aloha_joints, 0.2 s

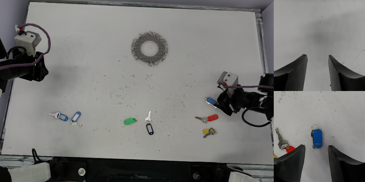R joints -14 88 54 -42 -34 -66, 296 -309 72, 33 50 -80, 83 -55 0, 41. L joints 17 95 70 -35 17 26, 379 390 119, 55 -12 -83, -24 -97 -2, 41. Camera 158 17 767, 22 0 -97, 4 -100 1
[0.292, 1.658, 1.216, -0.605, 0.292, 0.460, 0.46, -0.247, 1.532, 0.935, -0.742, -0.601, -1.155, 0.46]

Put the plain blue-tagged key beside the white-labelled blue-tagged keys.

[0.299, 1.677, 1.239, -0.622, 0.322, 0.480, 0.47, -0.247, 1.532, 0.935, -0.742, -0.601, -1.155, 0.48]
